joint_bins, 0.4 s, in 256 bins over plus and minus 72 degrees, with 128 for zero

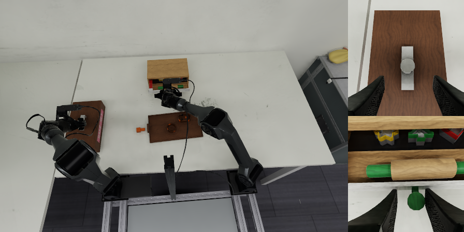R joints 44 134 -105 -48 42 75, 478 33 65, 69 0 -72, 1 -100 0, 35. L joints 49 82 -49 -39 44 73, 276 478 136, 56 1 -83, 2 -100 0, 65. Camera -171 18 954, 49 -1 -87, -5 -100 -1

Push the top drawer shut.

124 139 107 137 133 114 88 128 128 128 128 128 128 166
